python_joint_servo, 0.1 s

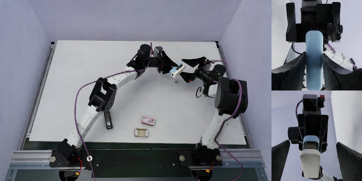R joints -14 116 50 59 -58 97, 452 -258 146, 73 68 -6, -18 10 -98, 84. L joints -38 156 134 14 50 -94, 442 -213 155, 5 -99 -10, 17 -9 98, 28. Camera -173 3 946, 51 0 -86, 0 -100 0
right.servo_j([-0.250, 2.019, 0.876, 1.037, -1.005, 1.695])
right.gripper.move(0.084)
left.servo_j([-0.662, 2.723, 2.343, 0.250, 0.870, -1.635])
left.gripper.move(0.028)

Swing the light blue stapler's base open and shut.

right.servo_j([-0.245, 2.032, 0.875, 1.083, -1.028, 1.700])
right.gripper.move(0.085)
left.servo_j([-0.646, 2.732, 2.351, 0.247, 0.882, -1.618])
left.gripper.move(0.000)
